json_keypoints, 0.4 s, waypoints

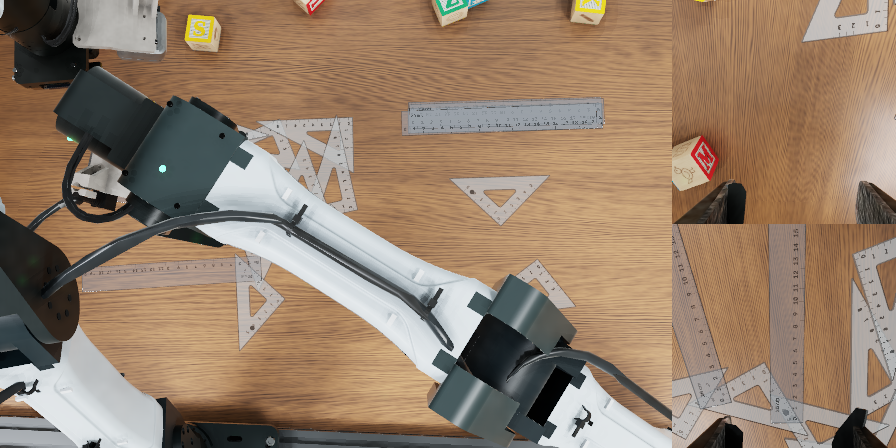R 261 215 127, 7 23 -97, 99 -17 3, 46. L 390 330 140, 0 0 -100, -100 -8 0, 47. Camera 139 2 851, 13 11 -99, 3 -99 -11
{"right": {"points": [253.4, 187.5, 243.6, 228.9, 220.7, 126.2, 294.0, 209.7, 128.0]}, "left": {"points": [390.4, 330.5, 260.2, 356.9, 327.3, 140.3, 423.8, 333.0, 140.2]}}

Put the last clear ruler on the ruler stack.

{"right": {"points": [260.0, 199.9, 149.2, 234.9, 232.5, 31.6, 301.5, 222.9, 34.0]}, "left": {"points": [390.7, 330.4, 260.1, 356.8, 327.4, 140.2, 424.1, 333.2, 140.1]}}
